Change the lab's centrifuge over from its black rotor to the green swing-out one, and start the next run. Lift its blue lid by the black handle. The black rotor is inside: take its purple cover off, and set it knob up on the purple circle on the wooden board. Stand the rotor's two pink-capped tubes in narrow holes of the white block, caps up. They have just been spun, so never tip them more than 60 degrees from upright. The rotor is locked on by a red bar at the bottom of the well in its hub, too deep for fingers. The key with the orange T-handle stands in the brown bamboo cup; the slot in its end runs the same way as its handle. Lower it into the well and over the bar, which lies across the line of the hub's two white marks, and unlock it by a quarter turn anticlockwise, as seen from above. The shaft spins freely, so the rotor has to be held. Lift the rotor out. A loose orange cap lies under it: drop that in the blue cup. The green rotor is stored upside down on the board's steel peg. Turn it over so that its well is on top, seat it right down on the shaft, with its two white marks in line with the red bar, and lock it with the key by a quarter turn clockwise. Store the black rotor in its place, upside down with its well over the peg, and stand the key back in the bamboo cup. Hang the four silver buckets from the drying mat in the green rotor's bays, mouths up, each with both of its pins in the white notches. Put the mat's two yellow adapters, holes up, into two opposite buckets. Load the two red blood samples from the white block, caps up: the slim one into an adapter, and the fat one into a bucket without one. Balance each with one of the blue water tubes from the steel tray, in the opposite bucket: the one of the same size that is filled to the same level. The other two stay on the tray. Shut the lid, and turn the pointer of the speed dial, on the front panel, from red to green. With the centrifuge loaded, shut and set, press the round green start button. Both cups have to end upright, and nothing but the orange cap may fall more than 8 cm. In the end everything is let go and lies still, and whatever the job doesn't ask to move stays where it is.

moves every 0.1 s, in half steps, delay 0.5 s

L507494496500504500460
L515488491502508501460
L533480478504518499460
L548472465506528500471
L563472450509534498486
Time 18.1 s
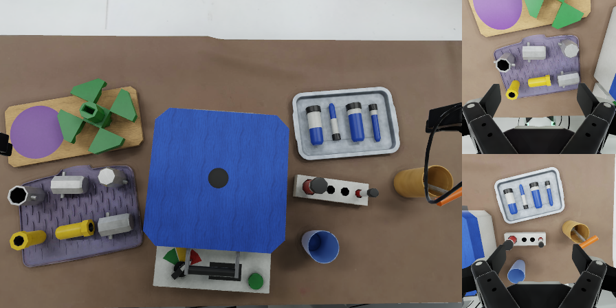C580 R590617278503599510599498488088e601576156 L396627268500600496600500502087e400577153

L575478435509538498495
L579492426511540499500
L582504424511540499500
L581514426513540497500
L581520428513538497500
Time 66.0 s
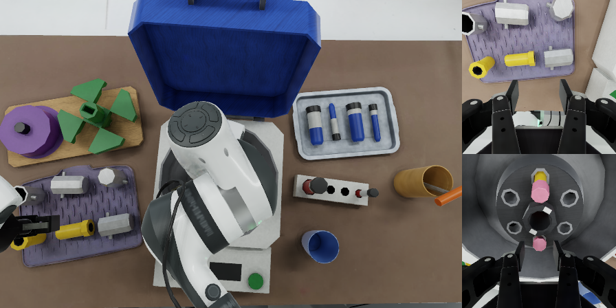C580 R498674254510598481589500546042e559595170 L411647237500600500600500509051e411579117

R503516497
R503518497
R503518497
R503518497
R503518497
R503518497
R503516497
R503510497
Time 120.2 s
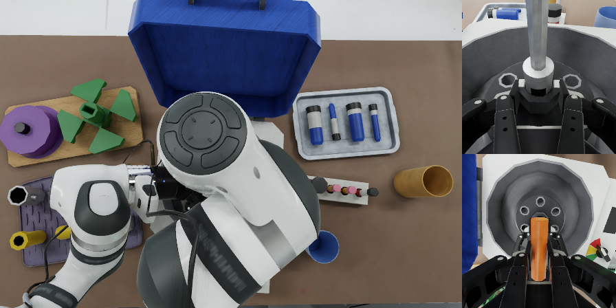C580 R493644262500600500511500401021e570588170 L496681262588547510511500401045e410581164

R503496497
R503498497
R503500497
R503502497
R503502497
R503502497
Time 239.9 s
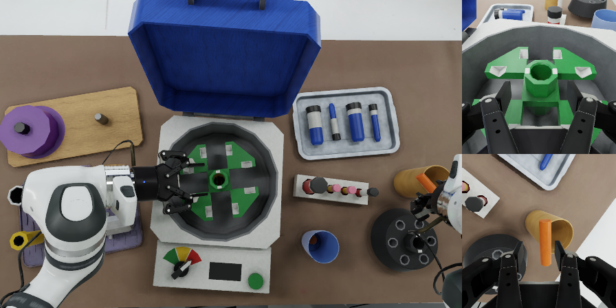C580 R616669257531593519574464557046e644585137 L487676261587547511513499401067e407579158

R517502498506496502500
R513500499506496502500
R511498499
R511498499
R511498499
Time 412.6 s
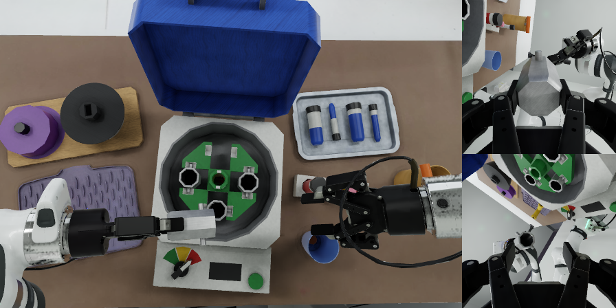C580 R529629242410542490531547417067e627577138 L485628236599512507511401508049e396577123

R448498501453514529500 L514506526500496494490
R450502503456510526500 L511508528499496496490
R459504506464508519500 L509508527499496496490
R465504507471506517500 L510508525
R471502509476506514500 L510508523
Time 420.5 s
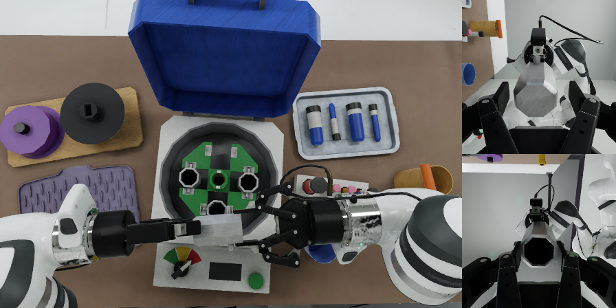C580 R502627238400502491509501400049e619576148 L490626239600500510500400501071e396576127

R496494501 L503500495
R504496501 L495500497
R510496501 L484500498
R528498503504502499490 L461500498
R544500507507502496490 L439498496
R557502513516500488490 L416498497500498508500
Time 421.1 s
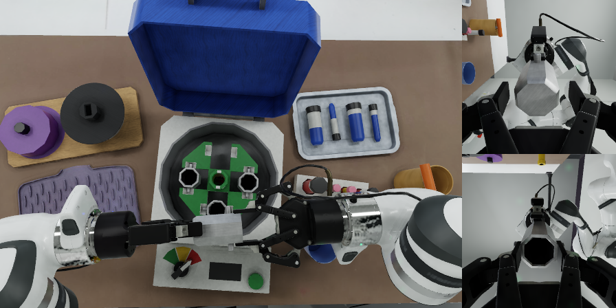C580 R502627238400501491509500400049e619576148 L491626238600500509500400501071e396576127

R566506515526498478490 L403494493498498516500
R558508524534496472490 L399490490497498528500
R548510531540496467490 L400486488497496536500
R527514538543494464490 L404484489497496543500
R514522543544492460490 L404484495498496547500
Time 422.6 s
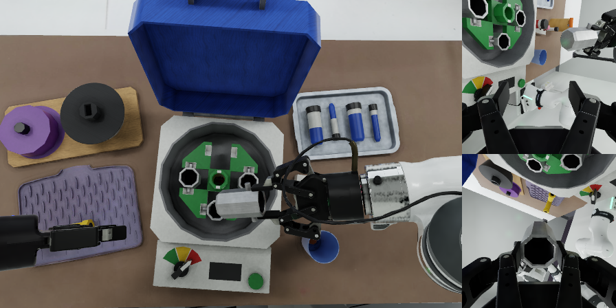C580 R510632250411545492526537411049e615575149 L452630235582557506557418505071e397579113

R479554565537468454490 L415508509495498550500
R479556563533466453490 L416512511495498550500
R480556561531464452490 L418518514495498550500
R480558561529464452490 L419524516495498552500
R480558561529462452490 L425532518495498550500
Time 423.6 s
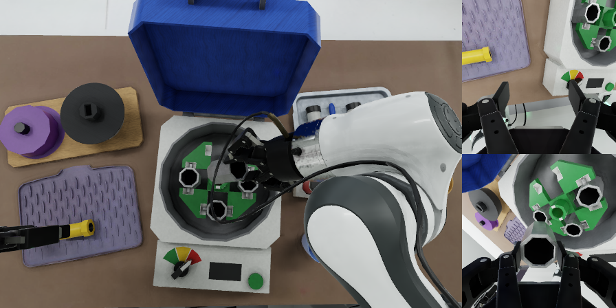C580 R501645266445584495571543444049e589579161 L420638234526597503596474508071e403579113

R489566557518456449490 L489516518502498507500
R493568556515456450490 L491504518
R499556549510468461490 L493502519
R504556547509474467490 L495502517
R512552542508476471490 L496502514
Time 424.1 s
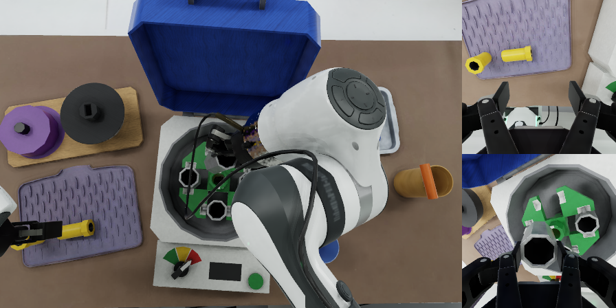C580 R496652271468595497589529466049e575585168 L412646234501600498600499508071e406579115

R517548538505478472490 L499504510
R519542532504480476490 L500504506
R517538529503484480490 L501502504
R518536527503486482490
R518538525502488484490
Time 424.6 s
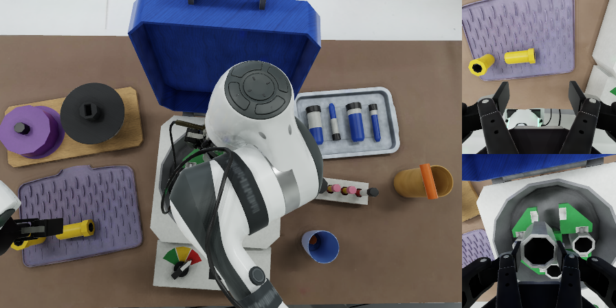C580 R493660275487599499598512483049e564593174 L411647236500600500600500509071e407579116

R518538525502488484490
R520540526502488484490
R521534524504490486490
R521528524503490488490
R519524524503492488490
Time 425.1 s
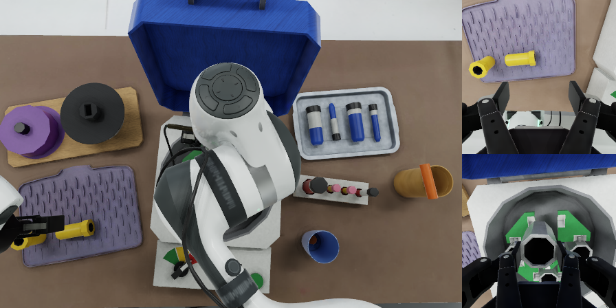C580 R492664277494600499599506489049e560597176 L411648237500600500600500509071e407578117

R519522524503492490490
R519520524503492490490
R519520524503492490490
R515520521503494490490
R509514515502496494490
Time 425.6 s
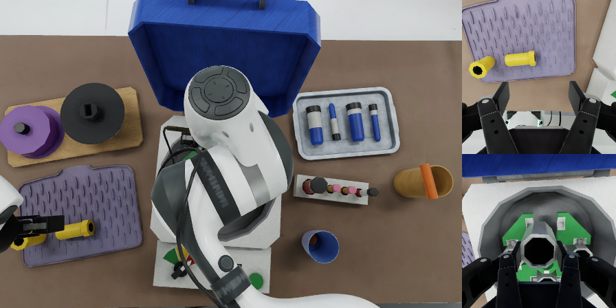C580 R492666277496600499599504490049e559598177 L411647237500600500600500509071e407578117

R502508507
hold
R499494496
R502494494
R501494496
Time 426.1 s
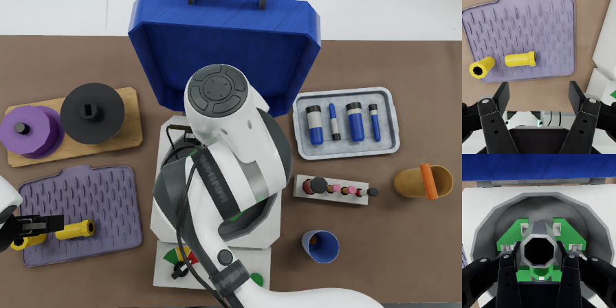C580 R495669280499600500600501493049e559599178 L411647237500600500600500509071e407578117

R503498497
R503498497
R503498497
R503498497
R503498497
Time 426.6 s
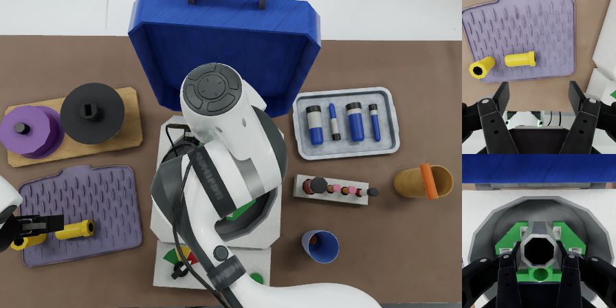C580 R494669280500600501600500494049e558601179 L411647237500600500600500509071e407578117

R502498494
R502498494
R502498494
R502498494
R502498494
R502500494
R501500496
R501502496
R501502496
R499502496
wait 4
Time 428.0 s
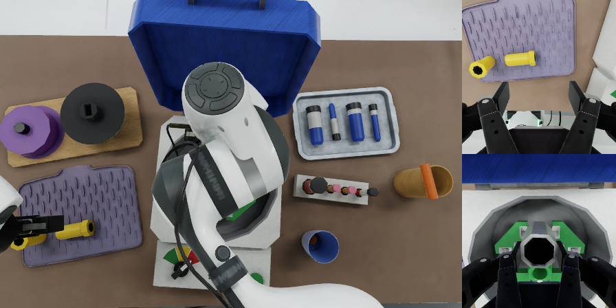C580 R495669280500600500600500494049e558600178 L411647237500600500600500509071e407578117

hold
R499500504
R501500504
R501506504
R503512505
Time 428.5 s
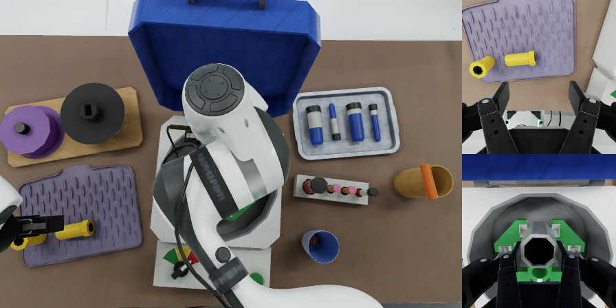C580 R495669279500600500600500494049e558600178 L411647237500600500600500509071e407578117

R503516503
R503518503
R500520500
R498516499
R498518499
R498518499
R498516501
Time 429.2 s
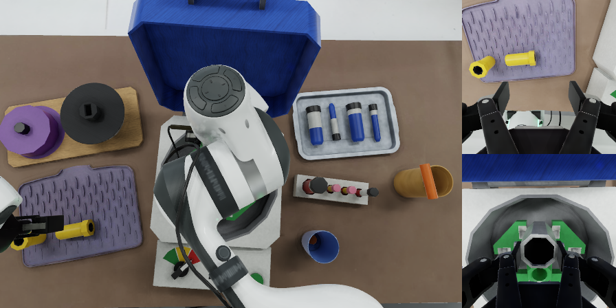C580 R495671280500600500600500493049e558600178 L411647237500600500600500509071e407578117

R499518502
R499518502
R499516502
R498518501500498500490
R497518503
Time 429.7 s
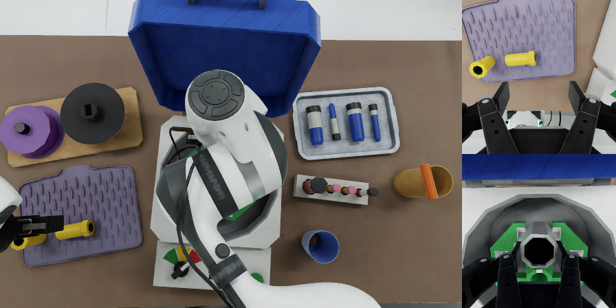C580 R495674280500600500600500493049e558600178 L411647237500600500600500509071e407578117

R497518503
R498520506
R498522506
R498520506
R498522506500496500490
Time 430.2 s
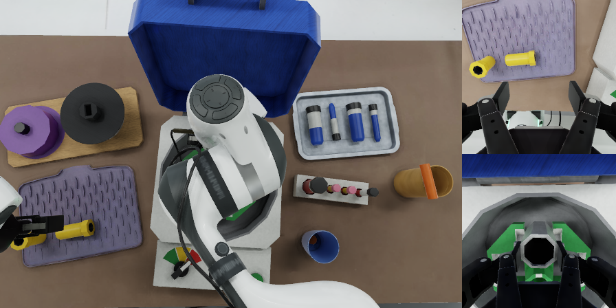C580 R495677279500600500600500493049e558600178 L411647237500600500600500509071e407578117

R498522508
R498520508
R497522510
R497524510
R497524510
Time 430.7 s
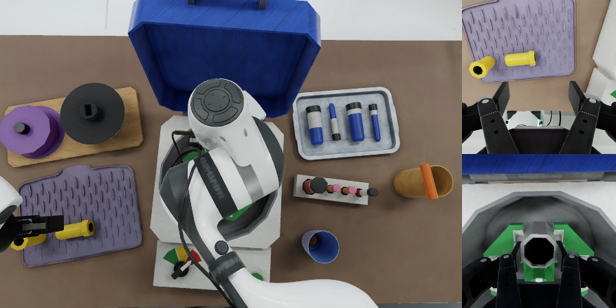C580 R495680279500600500600500493049e558600178 L411647237500600500600500509071e407578117

R497526510
R497526512
R497524512
R497520512
R496516514
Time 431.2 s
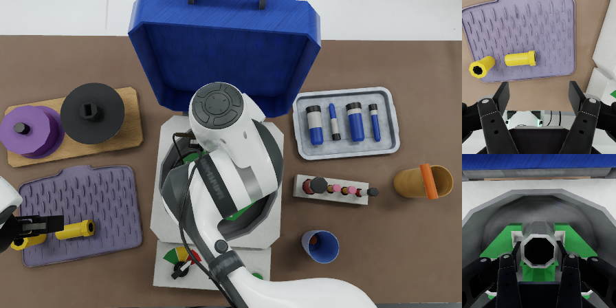C580 R495683278500600500600500493049e557600177 L411647237500600500600500509071e407578117

R496512514
R497512512
R497512512
R497512512
R497512512
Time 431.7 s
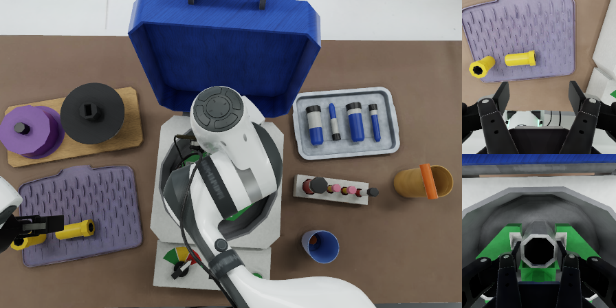C580 R495684278500600500600500493049e557600177 L411647237500600500600500509071e407578117

R497510512
R497508510
R496506507
R495502505
R495500503
R496498501
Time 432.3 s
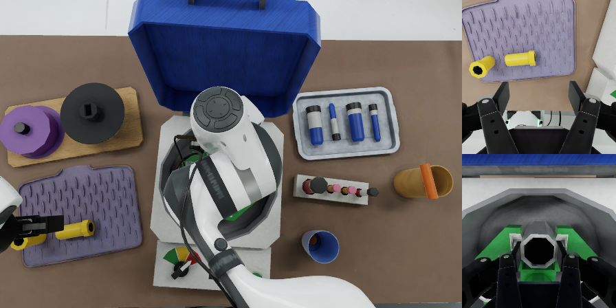C580 R495685279500600501600500495049e557601178 L411647237500600500600500509071e407578117

hold
hold
hold
hold
hold
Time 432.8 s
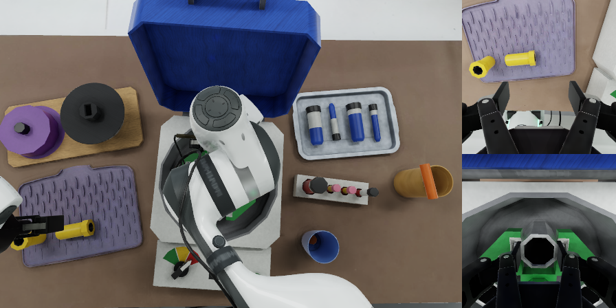C580 R495686280500600500600500495049e556602178 L411647237500600500600500509071e407578117

hold
R500500500500500500518
R500500500500500500518
R500500500500500500518
R500500500500500500513
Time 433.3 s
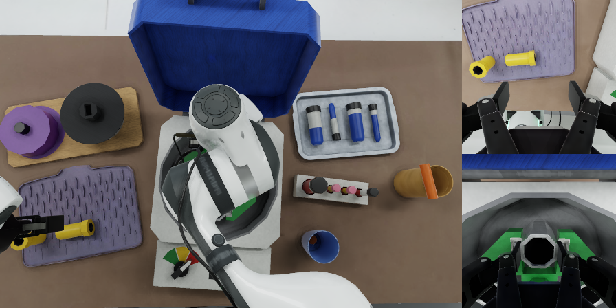C580 R495686280500600500600500495049e556602178 L411647237500600500600500509071e407578117

hold
hold
hold
hold
hold
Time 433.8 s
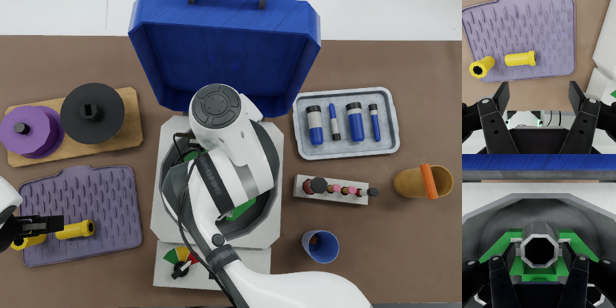C580 R495686280500600500600500495066e556602179 L411647237500600500600500509071e407578117

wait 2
R502490499 L498498499499506502495
R502480499 L499496498499510502495
R509450496 L495498495498522506495
R519424492 L494500492496532507500
R537408485500498500500 L492510492496540509500
R551400478 L492518492495542511500
R561408473 L492524492496540509500
R573416465501494498500 L492540490495540511500
R583430458499494498500 L490552489495544511500
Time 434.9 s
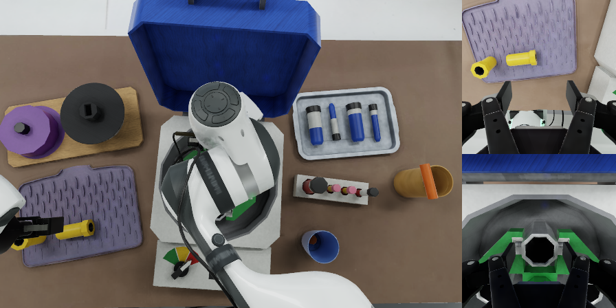C580 R495683280500600500600500495066e557601178 L411647236497600499600503503066e407578117

R578450456499494498500 L492550492496538509500
R583456452499494498500 L491558494496542509500
R588458447499492498500 L491564496495546511500
R596458442499492498500 L491570496493552513500
R599456439499492498500 L493576494493554513500
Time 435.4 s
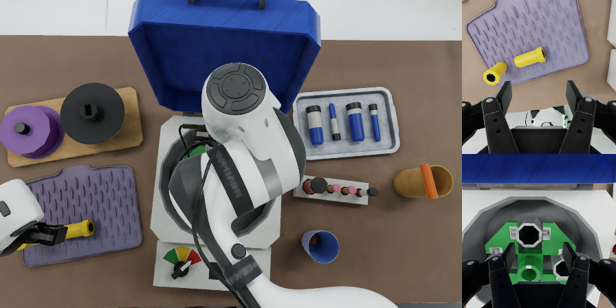C580 R502667280499600500600501496066e563596176 L410651234490599496597509479066e406578118

R602458436498492499500 L493578494491556512500
R600460433498492499500 L493578496491556512500
R600464433500492500500 L493576496489556512500
R600468433500492500500 L493576496487556511500
R598472433500492500500 L495576495484556512500
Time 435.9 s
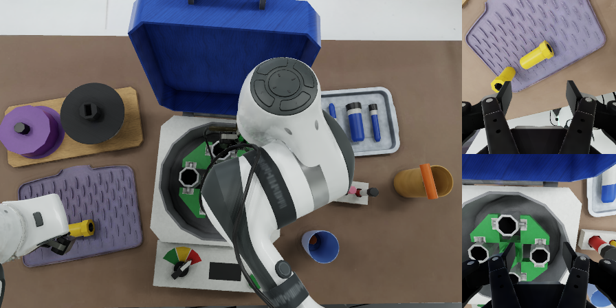C580 R516658277500600500600500498066e572588171 L408661232481598494588514454066e405578119

R598474433499490502500 L495576497484556512500
R598478435498490501500 L497576497482554512500
R598480435498490501500 L497578497483554510500
R598482435500490500500 L497578497481554509500
R597484437500490500500 L497580497479554509500
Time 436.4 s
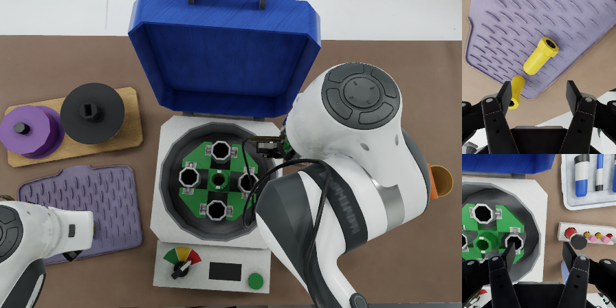C580 R534650271501600500600499499066e586580163 L407675231470595492565514425066e404577124

R597486437499490502500 L499584498479552509500
R599488437499490502500 L499588498479550509500
R603494440501490502500 L500568500484536504500
R601498440501490502500 L502544501491522502500
R572504447501490502500 L501520502496514499500
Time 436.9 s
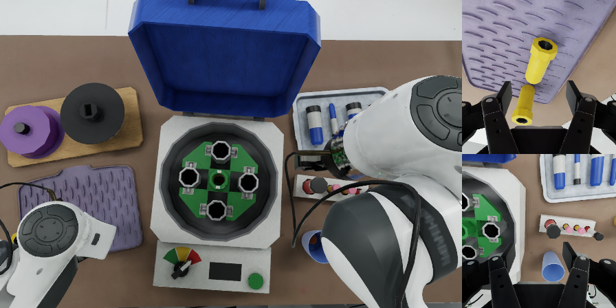C580 R549645265501600500600499501066e598576157 L406687230461592491540508409066e404576130

R565512449501490502500 L501506502501510498500
R558518453502490501500 L501500502501508498500
R557522457502492501500 L501500502502508499500
R543520462502492501500 L499500502502506499500
R536520466502492501500
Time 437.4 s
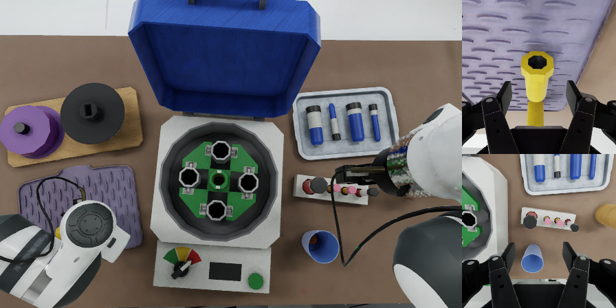C580 R566641259500600499600500503066e611575150 L406698229455589489523499403066e405576138

R531522469502492501500 L495500497
R529524470504492499500 L491500496
R528526472504492499500 L491498496
R526524474504492501500 L493496496
R523524475506492502500 L497494497
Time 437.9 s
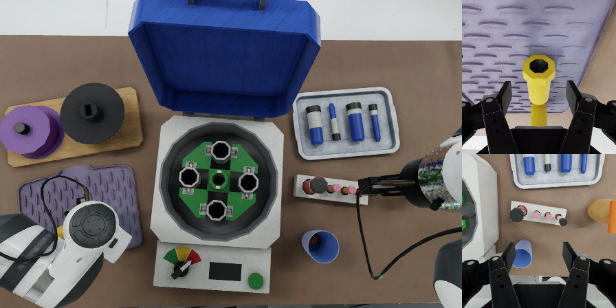C580 R574642256500600499600500505066e618575146 L407698230456589491519499402066e405576139

R523522477506492502500 L499494498
R520522478506494502500 L501496498
R516518479506494502500
R511516482506494502500
R508512484506492502500
